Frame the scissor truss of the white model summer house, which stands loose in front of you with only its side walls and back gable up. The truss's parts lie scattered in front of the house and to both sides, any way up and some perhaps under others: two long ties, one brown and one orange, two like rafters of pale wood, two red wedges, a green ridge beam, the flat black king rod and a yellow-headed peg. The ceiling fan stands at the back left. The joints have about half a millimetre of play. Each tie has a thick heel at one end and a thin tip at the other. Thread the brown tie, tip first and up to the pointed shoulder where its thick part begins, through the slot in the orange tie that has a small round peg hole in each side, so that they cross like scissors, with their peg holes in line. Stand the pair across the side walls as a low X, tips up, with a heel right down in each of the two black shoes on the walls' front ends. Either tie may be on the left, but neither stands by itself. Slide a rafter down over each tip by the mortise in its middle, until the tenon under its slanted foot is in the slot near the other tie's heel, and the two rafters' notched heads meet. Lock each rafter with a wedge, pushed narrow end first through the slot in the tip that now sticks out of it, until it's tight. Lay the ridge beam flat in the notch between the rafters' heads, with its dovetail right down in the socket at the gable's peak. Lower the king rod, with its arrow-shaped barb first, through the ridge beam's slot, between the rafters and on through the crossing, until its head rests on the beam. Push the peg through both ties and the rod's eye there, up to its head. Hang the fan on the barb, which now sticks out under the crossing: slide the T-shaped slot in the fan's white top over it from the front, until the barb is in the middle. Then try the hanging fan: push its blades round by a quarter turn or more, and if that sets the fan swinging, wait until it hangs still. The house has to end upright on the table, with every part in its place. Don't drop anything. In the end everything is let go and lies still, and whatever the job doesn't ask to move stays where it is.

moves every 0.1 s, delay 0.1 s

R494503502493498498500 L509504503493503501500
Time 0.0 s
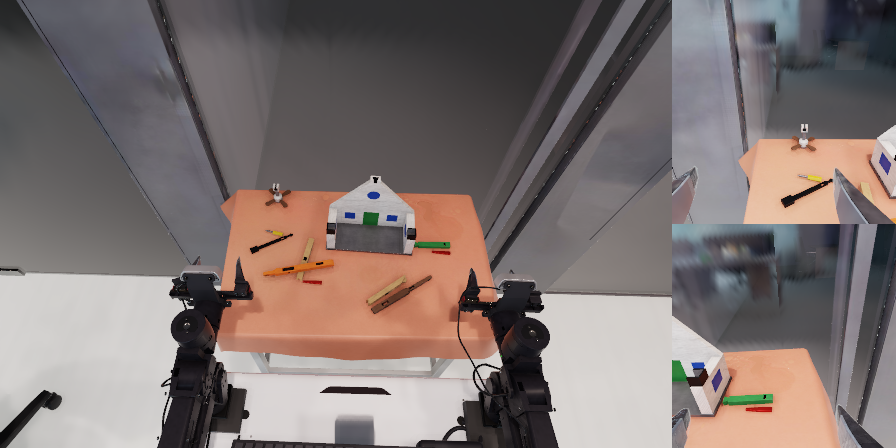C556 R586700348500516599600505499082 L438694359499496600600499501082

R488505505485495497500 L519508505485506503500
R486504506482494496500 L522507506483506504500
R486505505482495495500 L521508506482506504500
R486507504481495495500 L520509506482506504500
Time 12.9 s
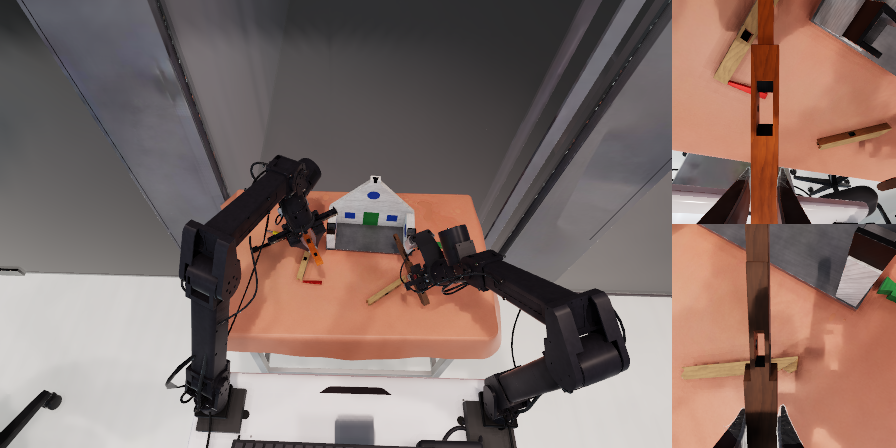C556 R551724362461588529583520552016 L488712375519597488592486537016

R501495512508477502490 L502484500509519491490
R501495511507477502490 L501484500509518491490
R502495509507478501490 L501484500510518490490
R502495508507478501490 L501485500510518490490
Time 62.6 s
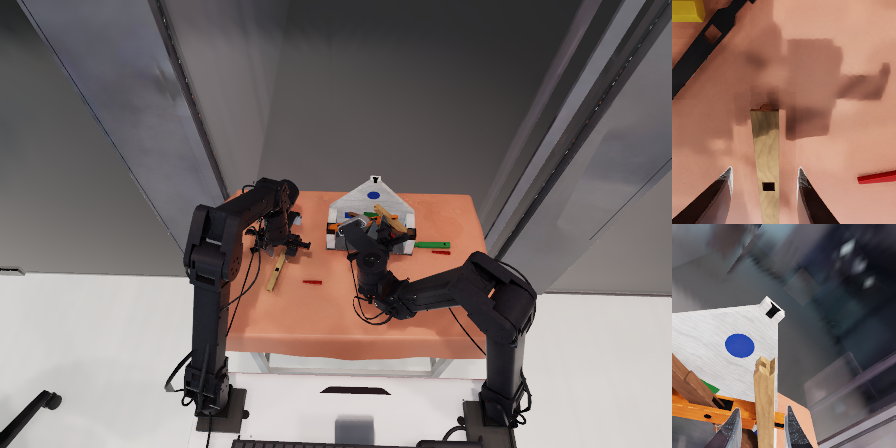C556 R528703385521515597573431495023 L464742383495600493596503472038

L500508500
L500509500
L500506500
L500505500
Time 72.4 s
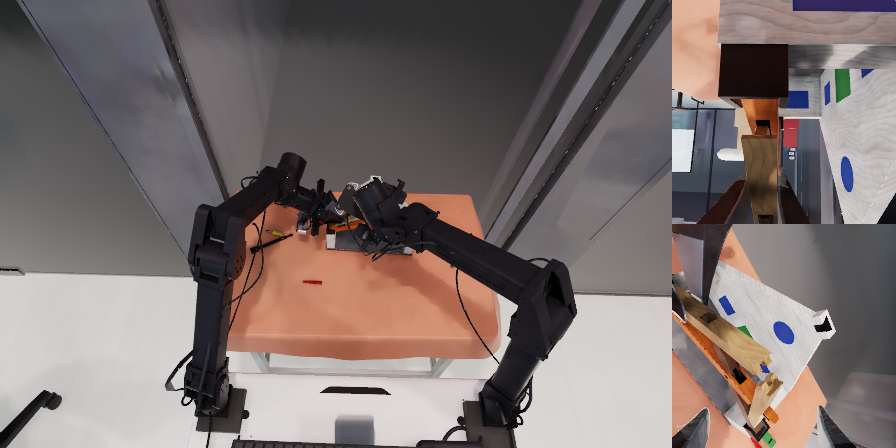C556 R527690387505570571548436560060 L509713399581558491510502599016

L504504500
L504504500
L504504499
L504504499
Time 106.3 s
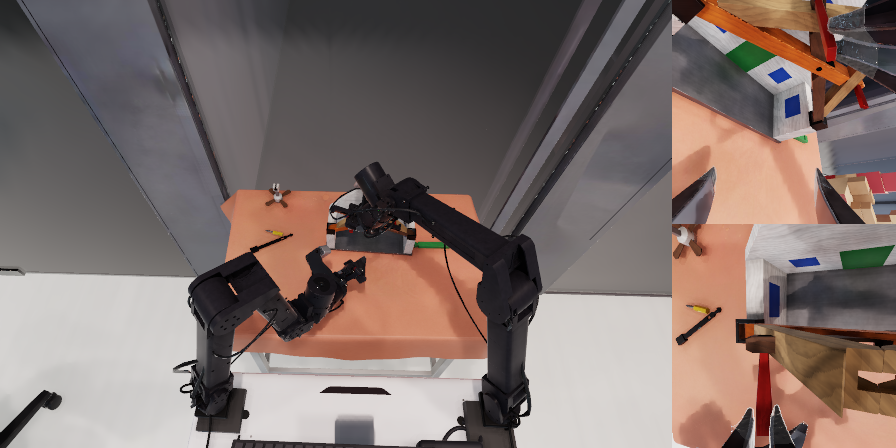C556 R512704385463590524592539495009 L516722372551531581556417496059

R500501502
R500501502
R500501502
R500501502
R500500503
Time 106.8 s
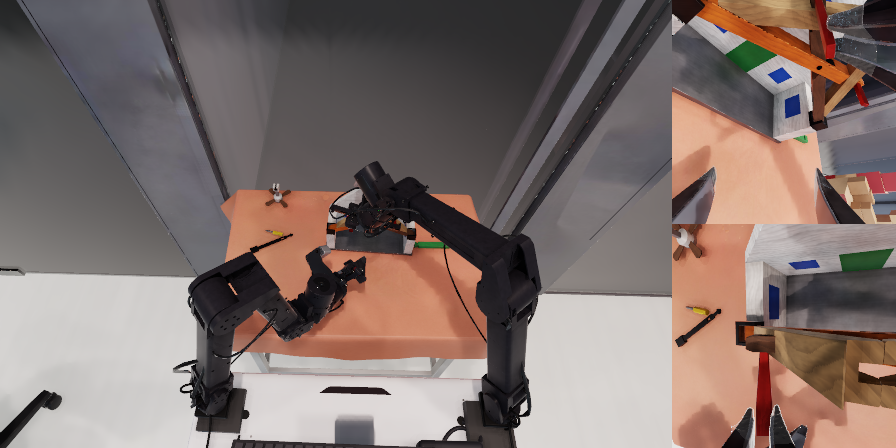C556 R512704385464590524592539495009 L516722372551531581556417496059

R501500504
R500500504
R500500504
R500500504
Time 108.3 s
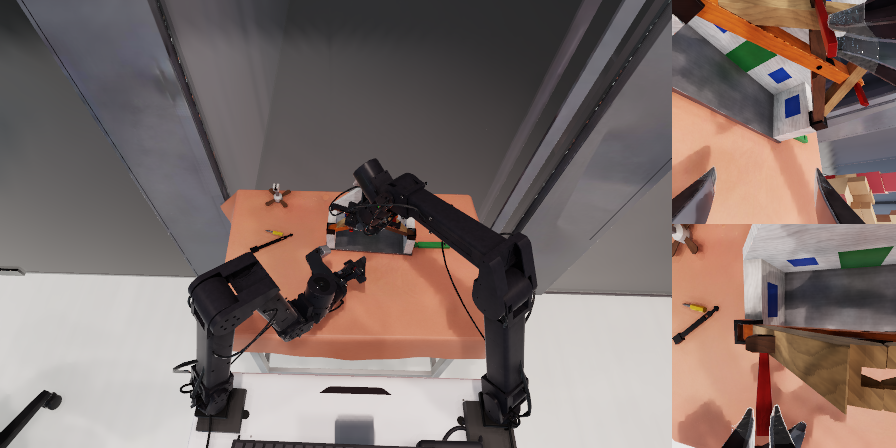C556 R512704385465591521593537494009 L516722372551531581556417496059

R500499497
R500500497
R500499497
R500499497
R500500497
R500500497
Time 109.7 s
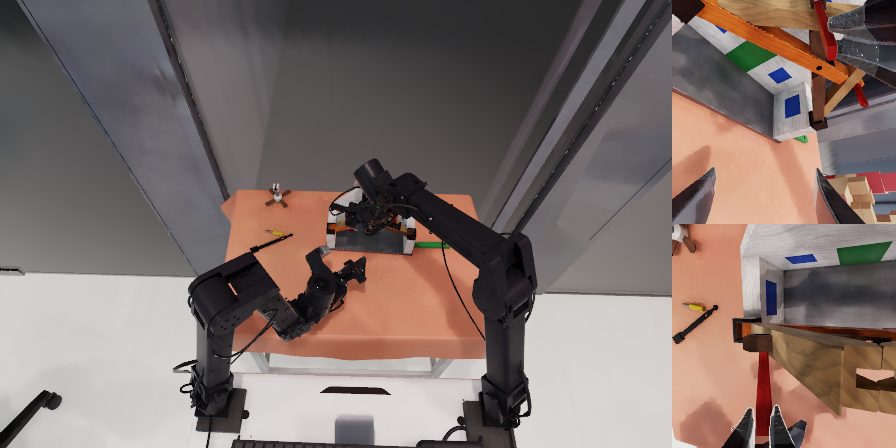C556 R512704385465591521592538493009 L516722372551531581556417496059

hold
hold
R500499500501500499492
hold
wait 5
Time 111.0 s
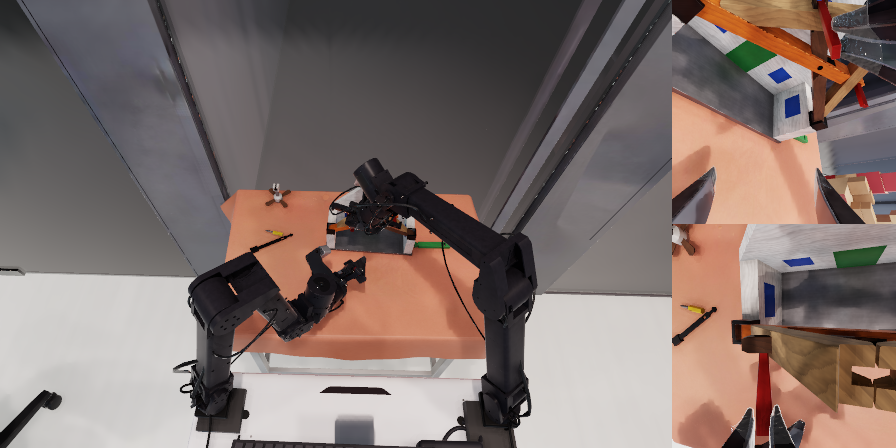C556 R512703385466591521593537492009 L516722372551531581556417496059

hold
R498500501
R498499501
R499500502
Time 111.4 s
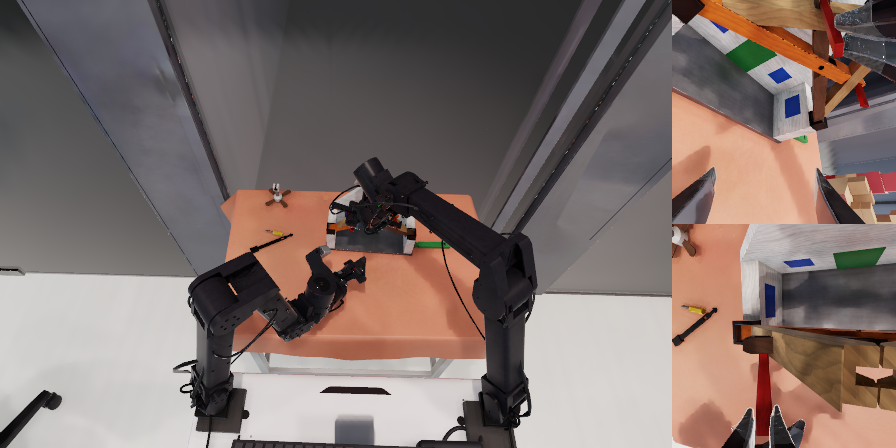C556 R512703386466591522593537493009 L516722372551531581556417496059

R500501502
R499502501
R499502502
R499503503
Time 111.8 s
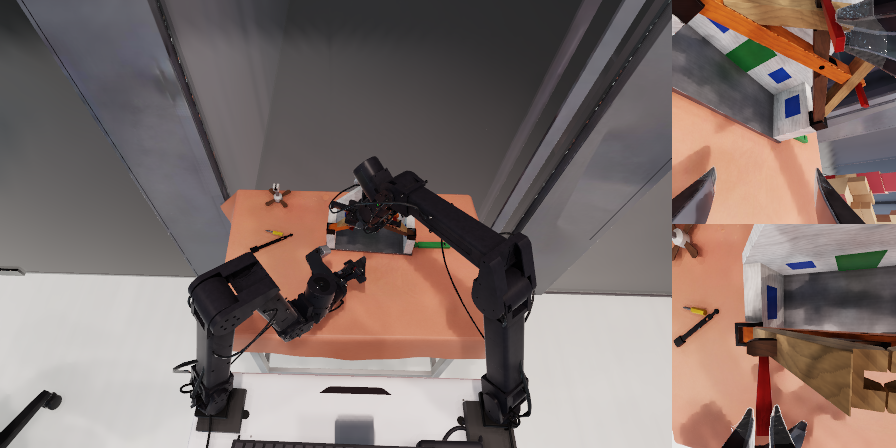C556 R512703386466591522593537493009 L516722372551531581556417496059

R499502502
R499502501
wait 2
R500501503499500500492
R501500506498501500492
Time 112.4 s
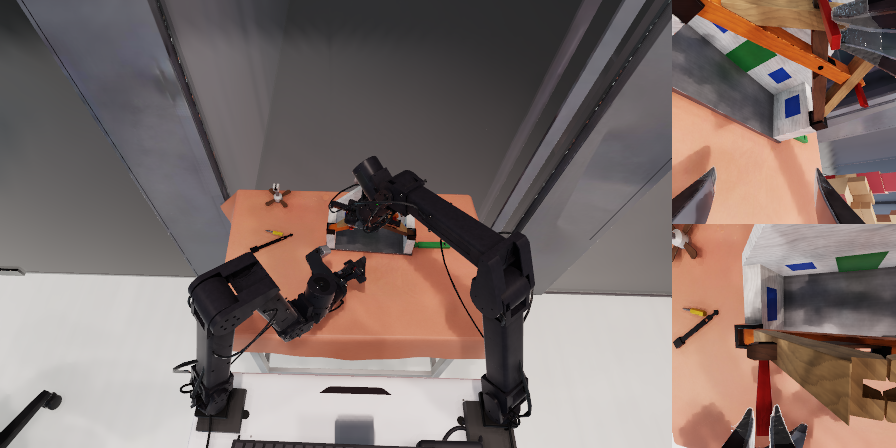C556 R512703387466591522593537492009 L516722372551531581556417496059

R501500505
R501500504498501500492
R500500504498502500492
R500500505498503500492
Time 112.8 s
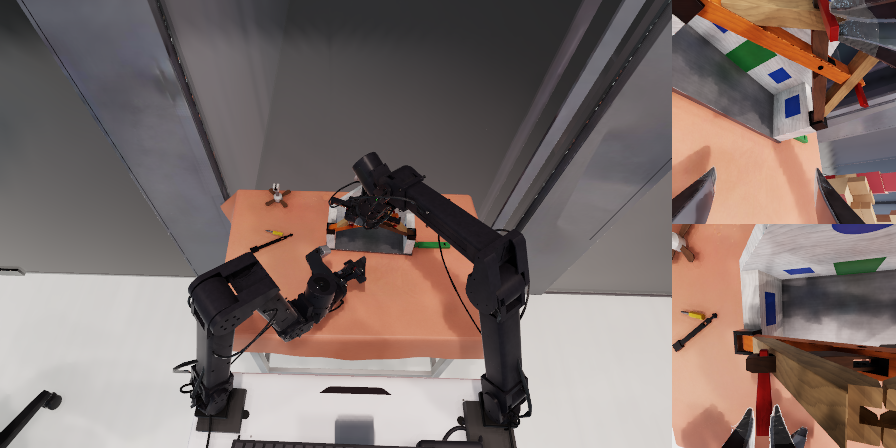C556 R512703389466592520593536491009 L516722372551531581556417496059

R500501506499504501492
R500501506499503501492
R500500506
R501500505
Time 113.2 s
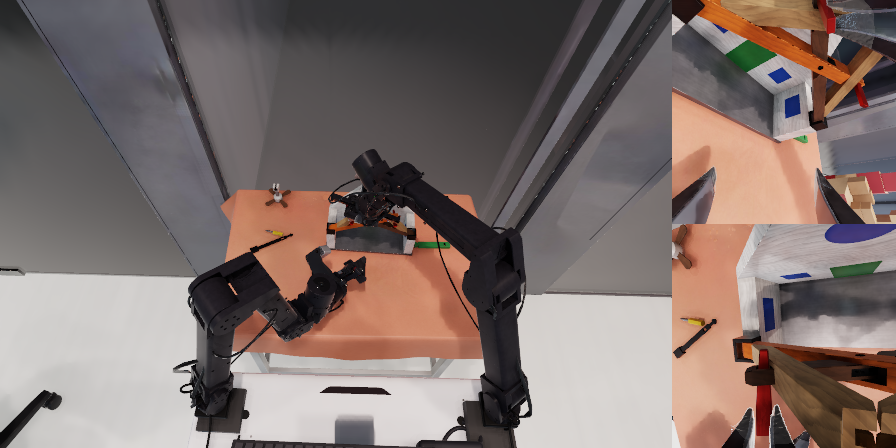C556 R512703391467592520592536487009 L516722372551531581556417496059

R500500504500501500492
R500500504
R501500504
R500500504
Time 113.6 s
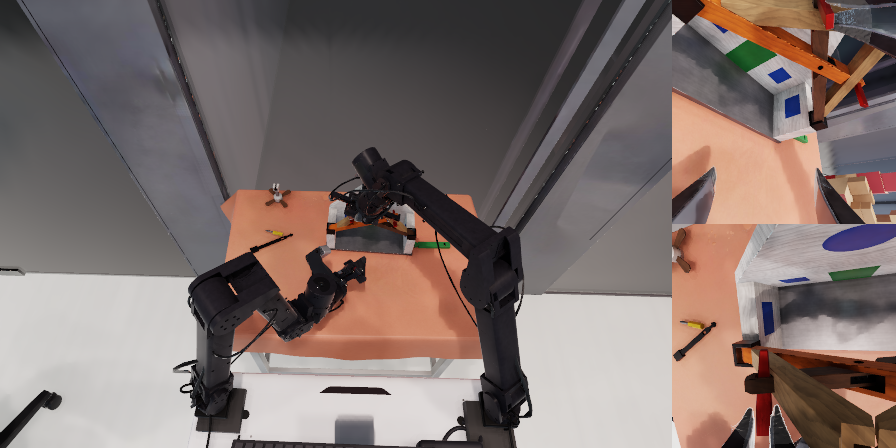C556 R512703391467592519592536486009 L516722372551531581556417496059

R500500505
R501500505
R501500506
R501500507
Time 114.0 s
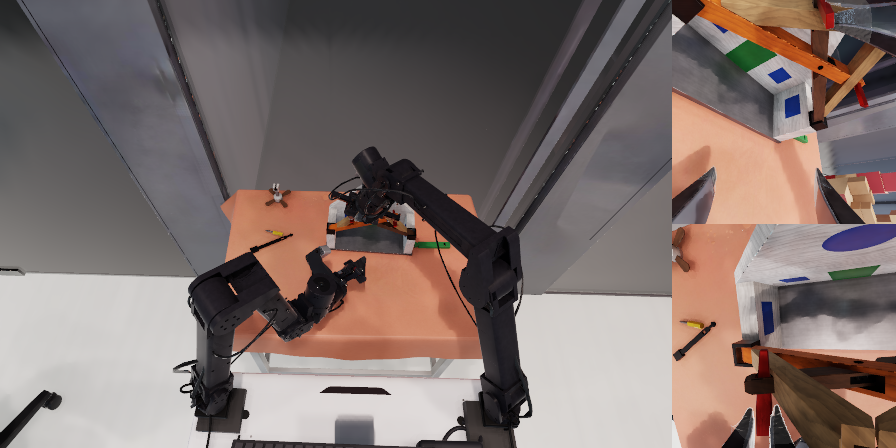C556 R512703392467593519592536486009 L516722372551531581556417496059

R501500507
R501500508
R501500509
R501500509
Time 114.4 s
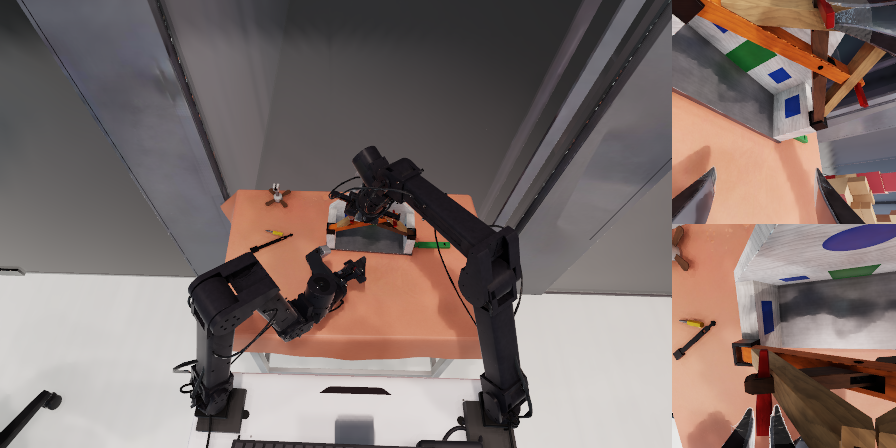C556 R512703392467593518592536486009 L516722372551531581556417496059

R500500500500500500492
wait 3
R500500501500500500514
R500500501500500500511
R500500500500500500507
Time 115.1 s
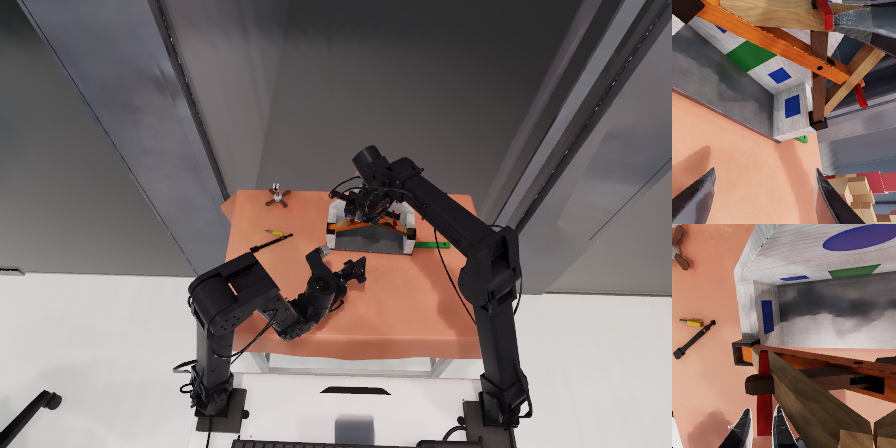C556 R512703392467593518592536486015 L516722372551531581556417496059

hold
hold
hold
hold
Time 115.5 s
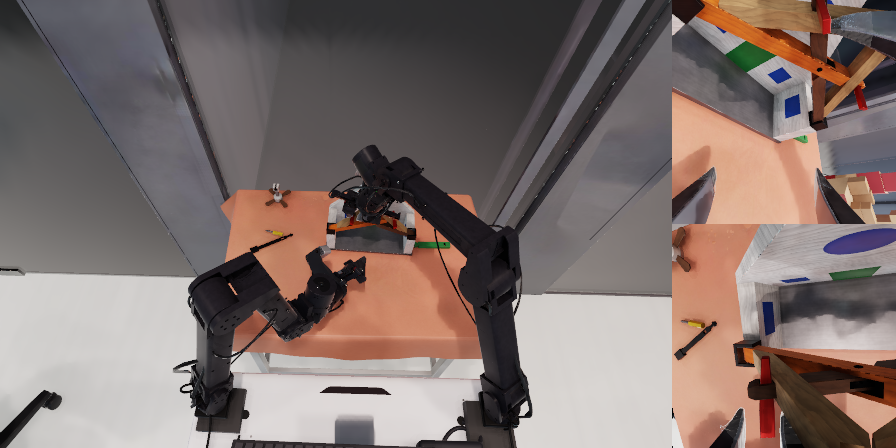C556 R512703392467593518592536486019 L516722372551531581556417496059

hold
R506490496
R511479493500498500500
R520475491503493500500
R524477491506489501500
R528487491507485502519
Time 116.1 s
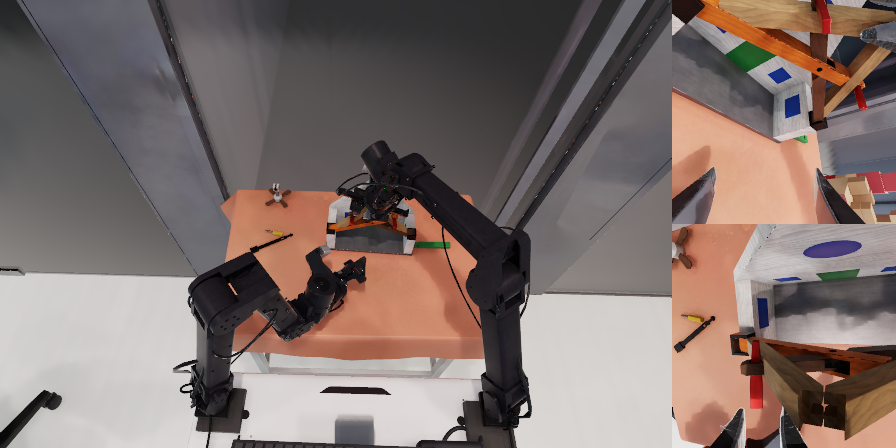C556 R518697390467593518593535490019 L516722372551531581556417496059

R528493492509482502519
R529494494511480502510
R528493494511479503500
R528493494511479503500
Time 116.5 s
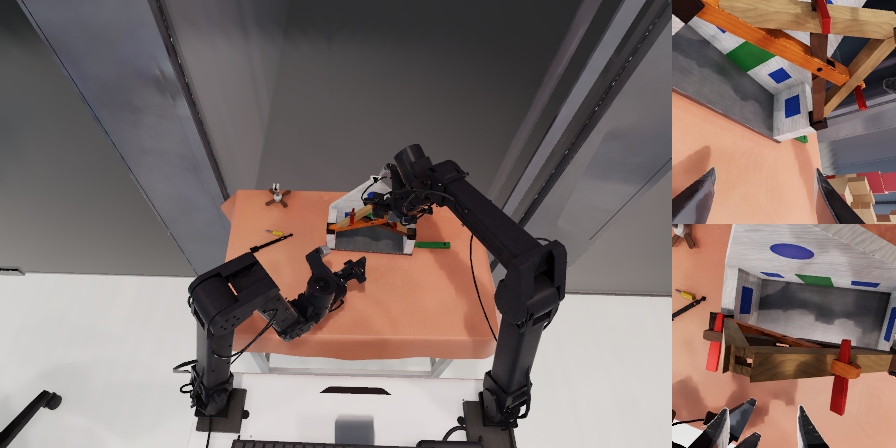C556 R531696386462590519592536513037 L516722372551531581556417496059

R528493493511479502500
R528493492511479502500
R528494492511478503500
R528495492511478503500
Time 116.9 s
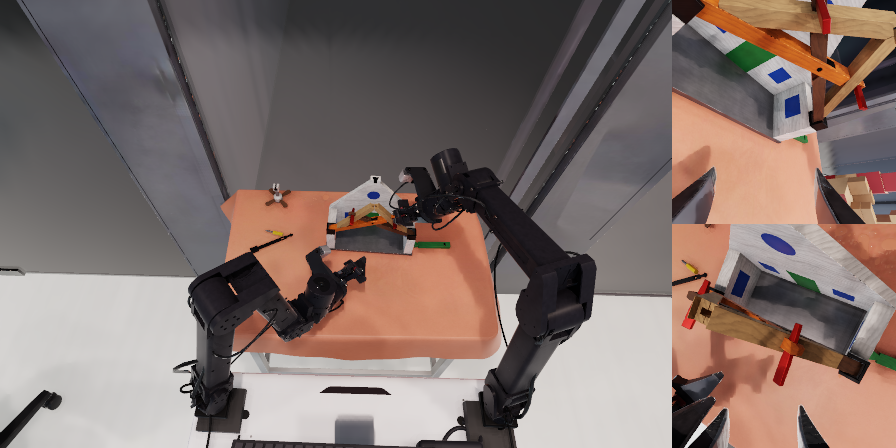C556 R544695383455587520586535538037 L516722372551531581556417496059

R528495491510478503500
R524501493510478502500
R520508496509479502500
R513518502509478503500
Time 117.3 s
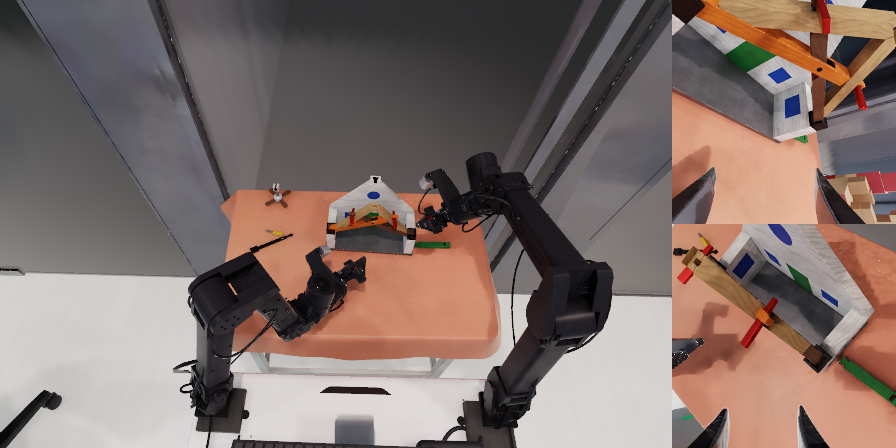C556 R557696382449584519573530562037 L516722372551531581556417496059

R510526507509478503500
R507531510510479503500
R506529512511479504500
R502516508507486503500
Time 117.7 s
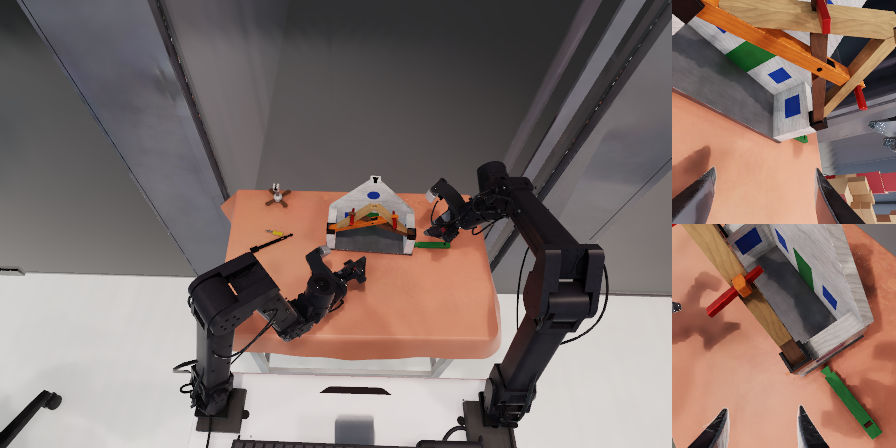C556 R563707385444581514554523581037 L516722372551531581556417496059

R502516508507486503500
R504520512509483504500
R503518507506488504500
R503517507506487503500
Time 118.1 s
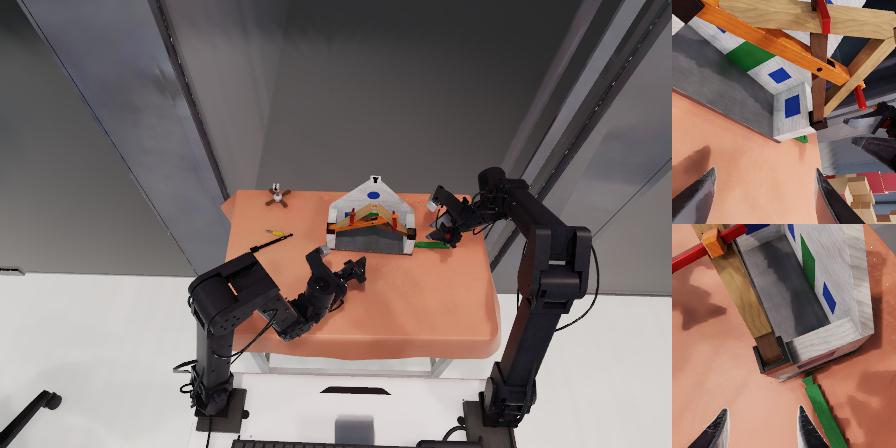C556 R566717389441580511539517591037 L516722372551531581556417496059

R503520511509484504500
R503518505505488504500
R503515504504489504500
R501513507506488504500
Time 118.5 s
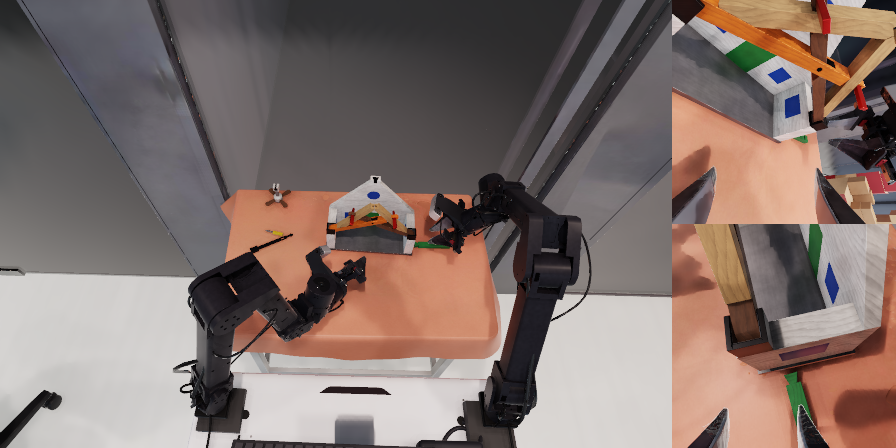C556 R569725393438578508524510597037 L516722372551531581556417496059

R502517505505488504500
R501509501502492503500
R499505501502493504500
R499505502502494504500
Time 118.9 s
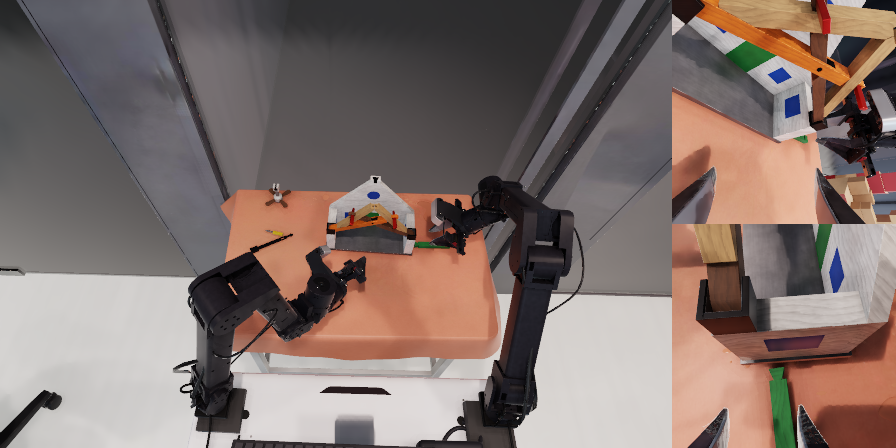C556 R571731396437577505512504599037 L516722372551531581556417496059

R500507501502494504500
R500504500501495503500
R499503500501496503500
R498503500501496503500
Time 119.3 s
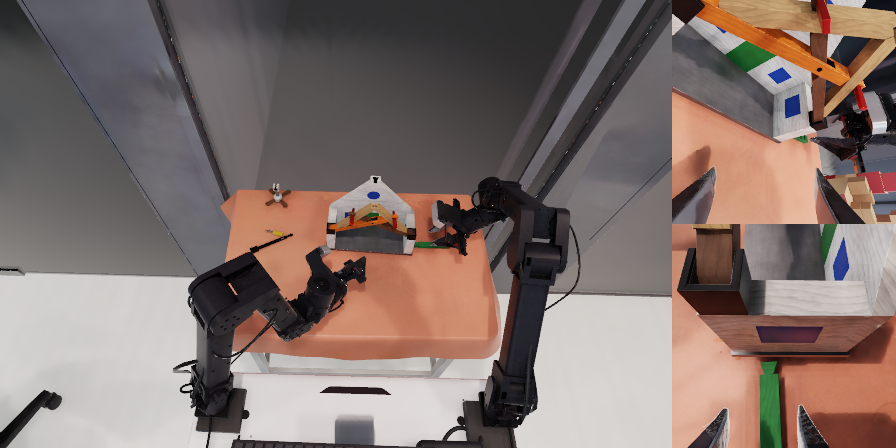C556 R572735398436577503505500600037 L516722372551531581556417496059

R499503500500496504500
R499503500500496504500
R498501499500497503500
R497498498499499503500
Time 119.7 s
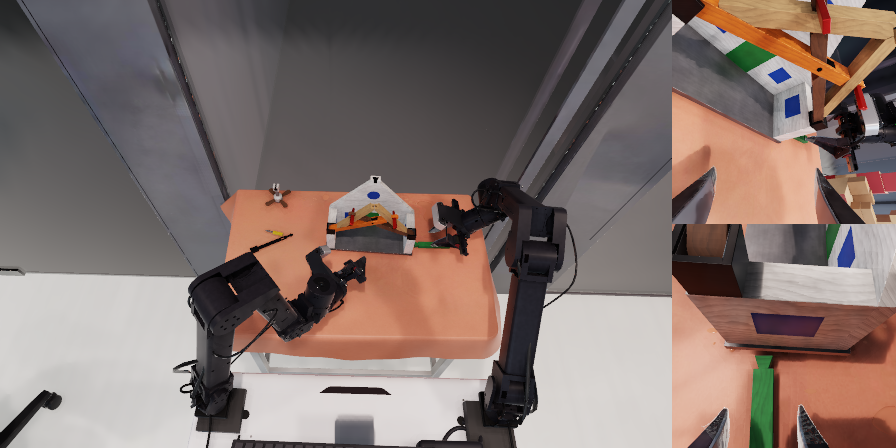C556 R573737399436576502500498600037 L516722372551531581556417496059

R497496497499500503500
R496497497499500503500
R496497497499500503500
R496496498499500503500
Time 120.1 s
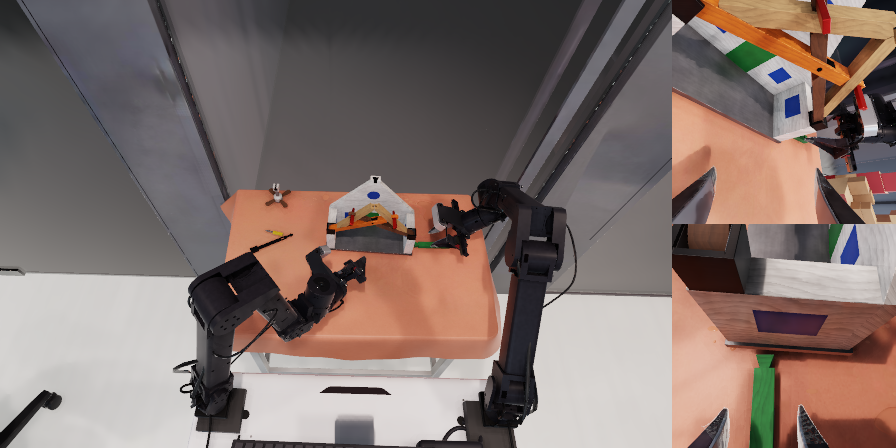C556 R573738399435576502500498600037 L516722372551531581556417496059

R497497498
R498498498
R499498499
hold
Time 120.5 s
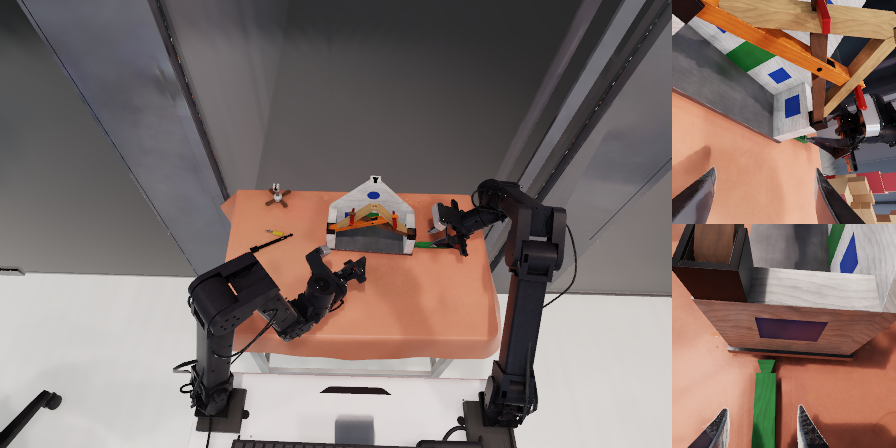C556 R572737399434575501500498600037 L516722372551531581556417496059

hold
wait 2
R501506500
R501511500
R502512500
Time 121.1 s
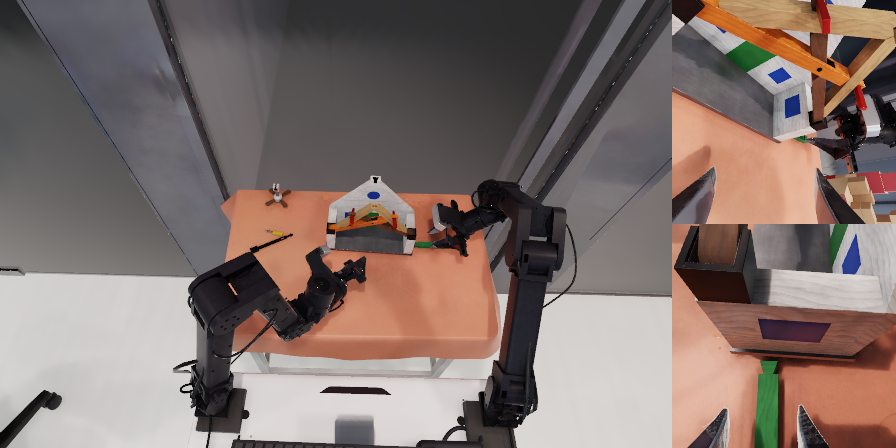C556 R572737398433575501500499600037 L516722372551531581556417496059

R502512500
R501512500
R501512500
R501509500
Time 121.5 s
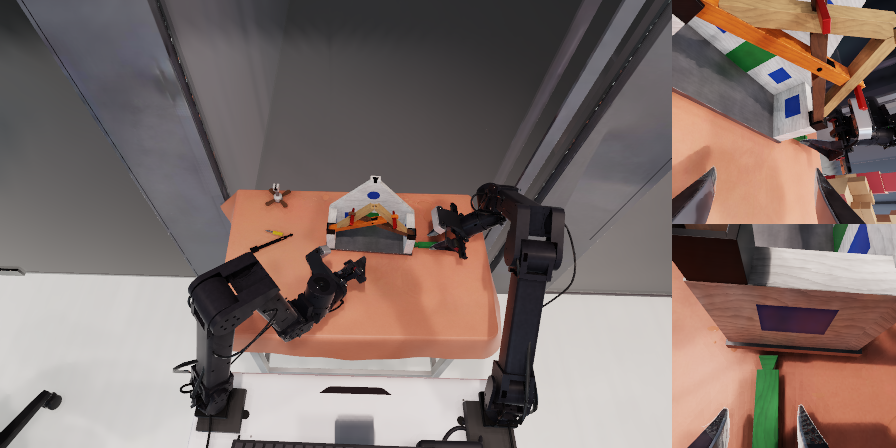C556 R572741398433575501500498600037 L516722372551531581556417496059

R501509500
R501510501
R501511500
R501508500
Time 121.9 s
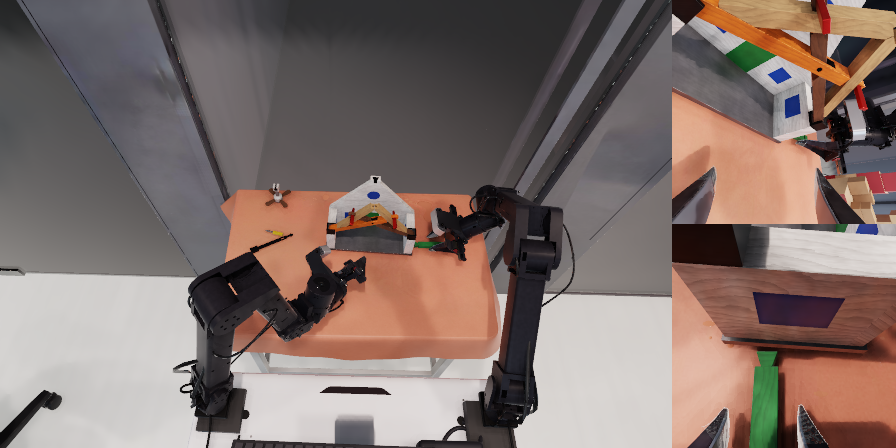C556 R572743398433575501500498600037 L516722372551531581556417496059

R501505500
R501504500499500500463
R500504500499500500463
R500504500499500500478
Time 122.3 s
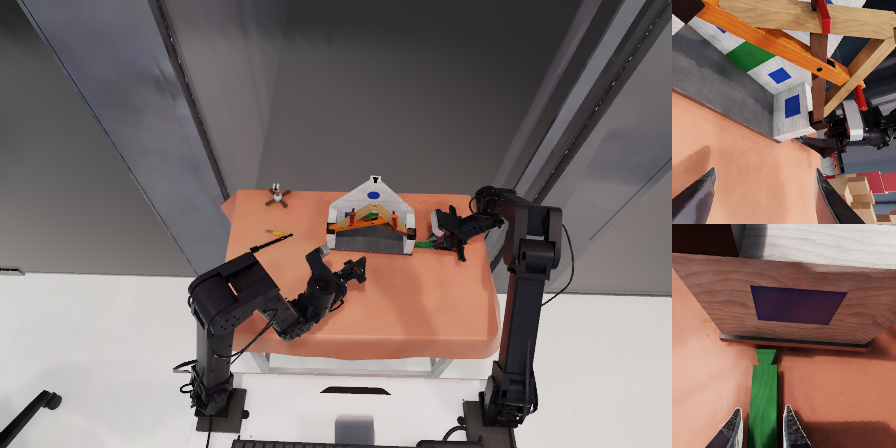C556 R572744398433575501500498600019 L516722372551531581556417496059

R500503499499500500486
R500503499499500499486
R500503499499500499486
R501503499
R501503499
R501503499
R501502499
R501502499
R501502499
R501502499
R501502499
R501502500
R501487500500501500490
R502472500499502500490
R503458500499507501490
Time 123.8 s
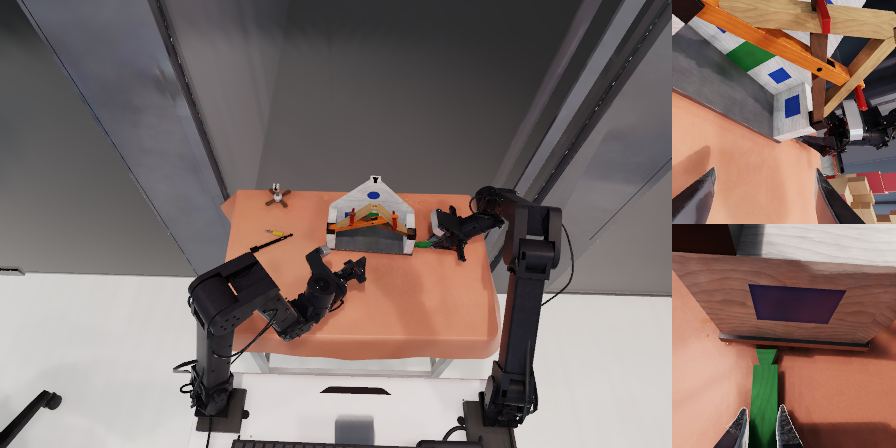C556 R573743398434575500500500600015 L516722372551531581556417496059

R503447503500512504490
R505444504499518506490
R505445504498521508490
R505444505499521508490
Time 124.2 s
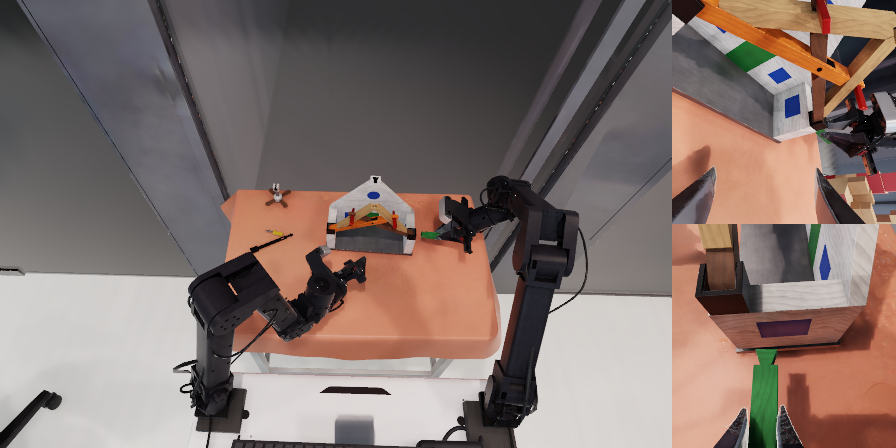C556 R575728397434575508516504599015 L516722372551531581556417496059

R505443506500521508490
R505444505499521508490
R505444505499521508490
R505444504499521508490
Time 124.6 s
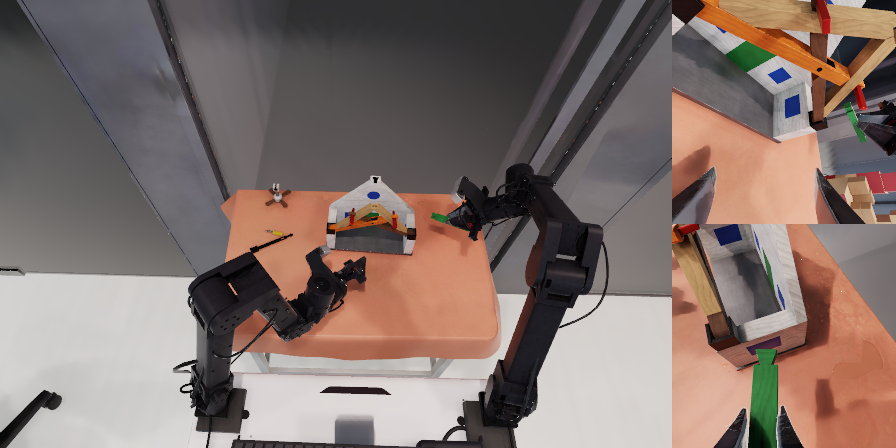C556 R578711397436573524542508590015 L516722372551531581556417496059

R506444503500521508490
R503448503500521507490
R501451503499521506490
R488461505499520506490
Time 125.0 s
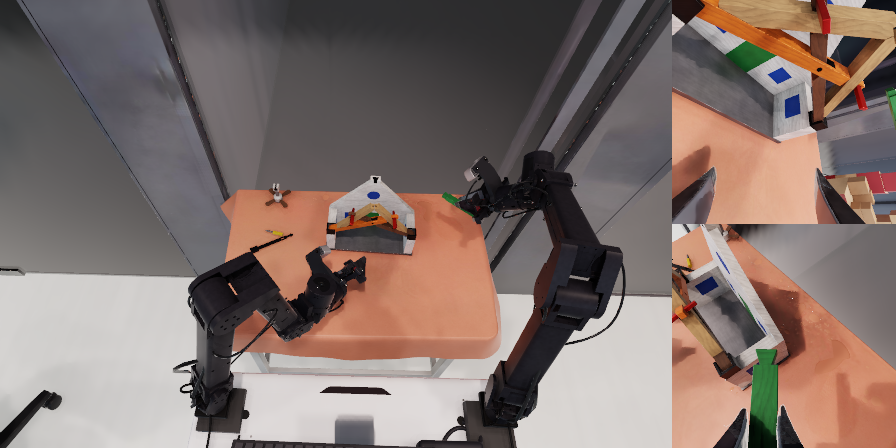C556 R580695397440570539565514575016 L516722372551531581556417496059

R476470506499520506490
R465480507500519506490
R464484508501519506490
R472485508502515505490
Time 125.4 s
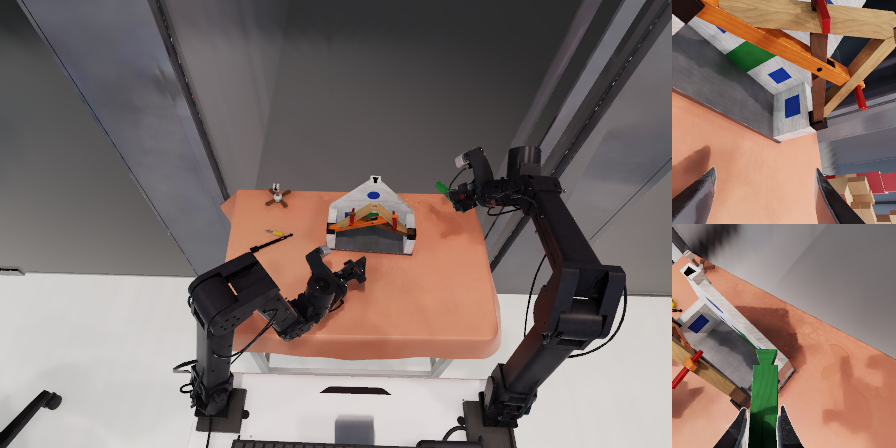C556 R570689397449571549580519556015 L516722372551531581556417496059

R472484508502515505490
R468485507502516506490
R470485506503513506490
R471484507503514506490
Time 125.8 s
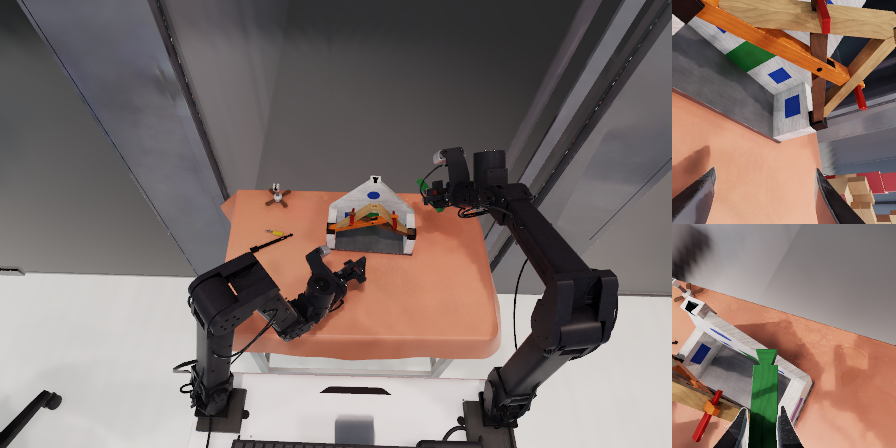C556 R557689399457571556589523540016 L516722372551531581556417496059

R469483508502517505490
R470483507502513505490
R470484508502514506490
R469486509502516506490
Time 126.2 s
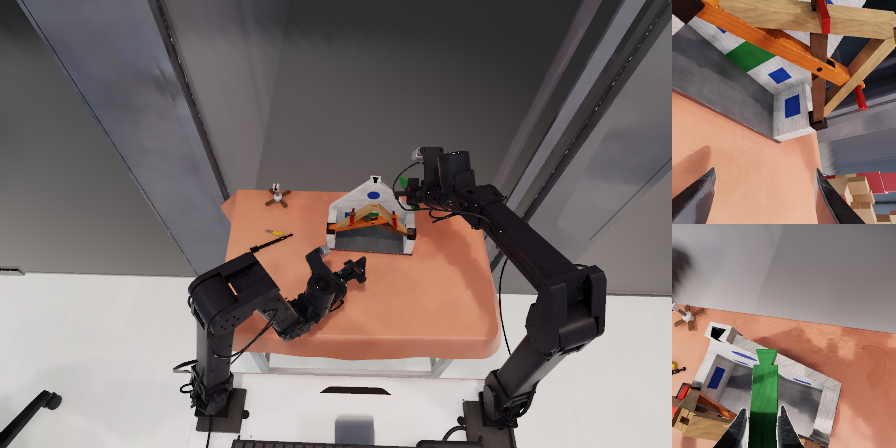C556 R545688400465571561594526523016 L516722372551531581556417496059

R471486507502514506490
R475486507502512506490
R480487507502512505490
R481489505502510504490
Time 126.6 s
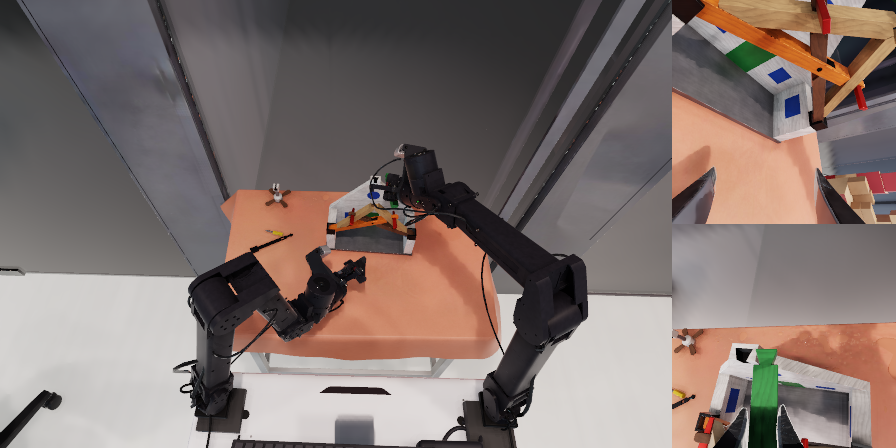C556 R534688402474571565596528507016 L516722372551531581556417496059

R483490503502508504490
R490489503502505504490
R494491504502504504490
R494492504503503503490
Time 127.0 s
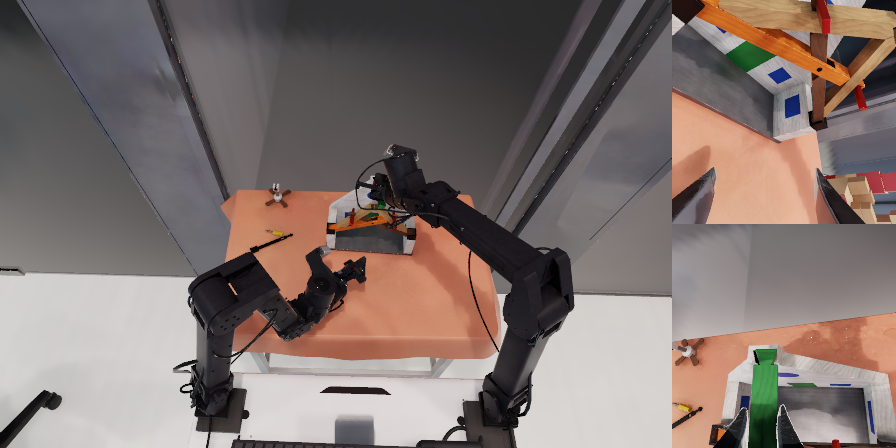C556 R529689402479572566596530498016 L516722372551531581556417496059

R494494503503502503490
R492493503503502503490
R493493504503502504490
R493495504503502503490
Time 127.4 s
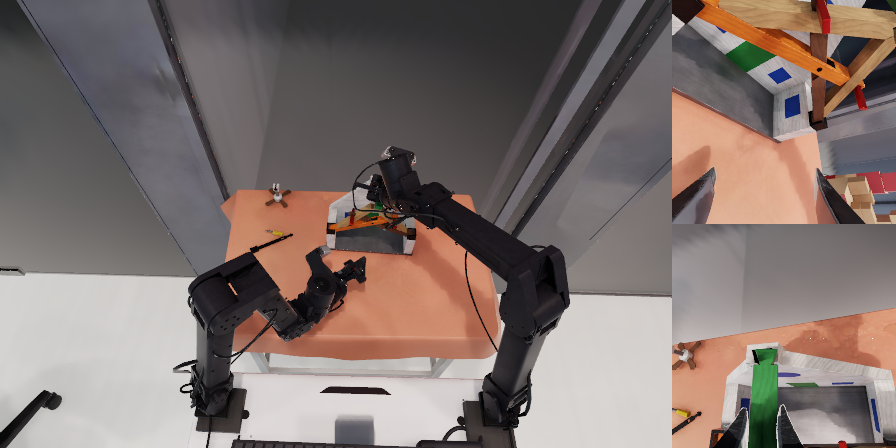C556 R527691403481572567595530495016 L516722372551531581556417496059

R494495503502501503490
R495495501501500503490
R496494500501499503490
R496494500501499503490
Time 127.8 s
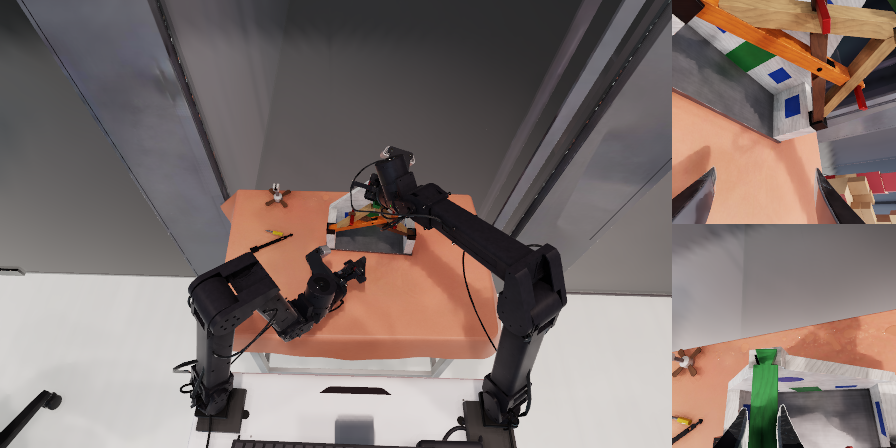C556 R527691403483571568595530493016 L516722372551531581556417496059

R496494500501499503490
R496494500501499503490
R496495500
R497495500
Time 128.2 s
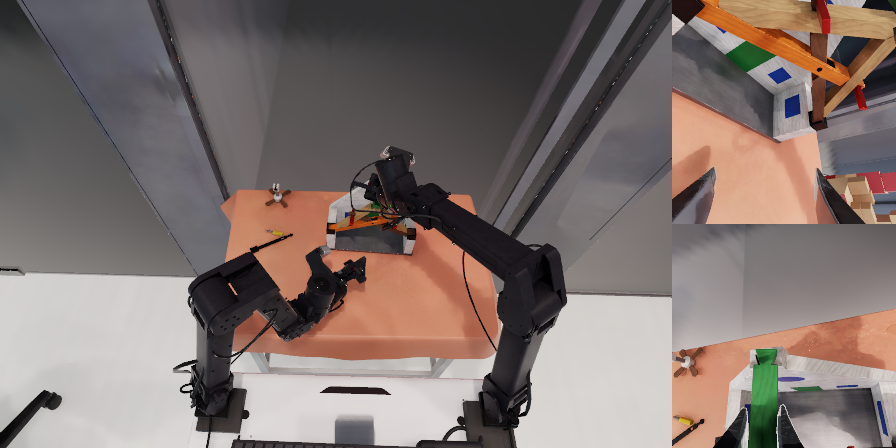C556 R526691403482571568595531493016 L516722372551531581556417496059

R499495501
R500495502
R500495501
R500496501
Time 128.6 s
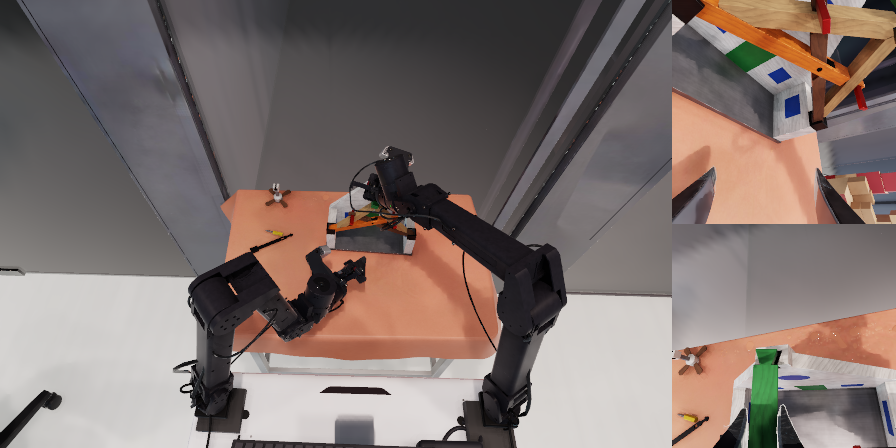C556 R525691403480571568594532494016 L516722372551531581556417496059

R500497501
R500497501
R501498501
R501498500
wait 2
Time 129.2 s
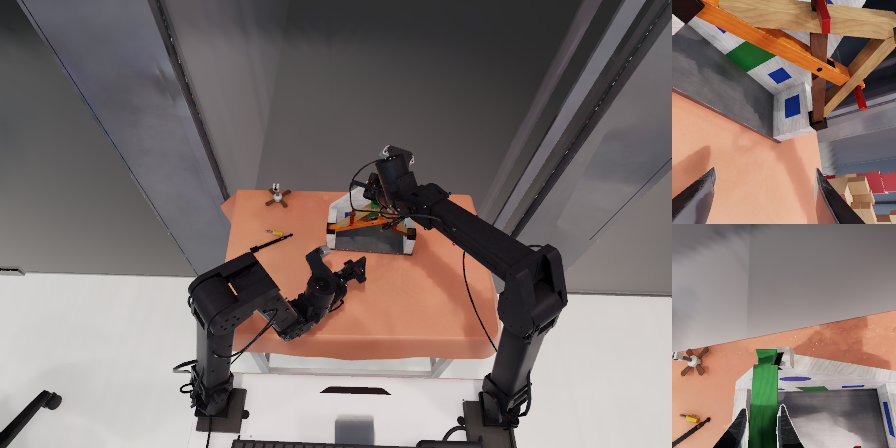C556 R525690403480570569594533494016 L516722372551531581556417496059

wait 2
R499503500
R498505499501500499490
R498506499
R499507499
R501506500
